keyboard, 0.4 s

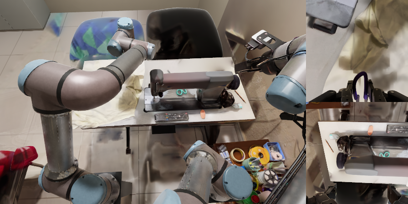R 357 463 388, -1 87 49, -100 2 -5, 88. L -137 798 698, -1 100 0, -93 -1 -36, 29. Camera 889, 0 88 48, 100 0 0

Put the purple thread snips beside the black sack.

L> d18 r4 w10 x29
